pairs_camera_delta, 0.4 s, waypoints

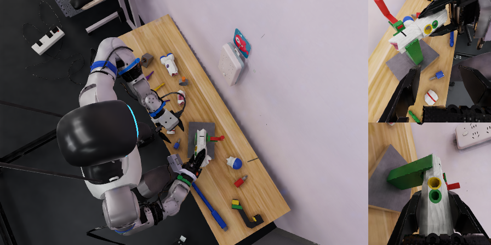R 60 107 960, 48 -77 42, 40 -24 -89, 35. L -31 45 964, 53 71 46, -73 66 -18, 60. Camera 1067, 0 -27 -96

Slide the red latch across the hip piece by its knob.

R: position x=+0 y=+2 z=+8 rotation rx=-0.1 ry=+0.1 rz=+0.0 grip=-35 | L: grip=+1
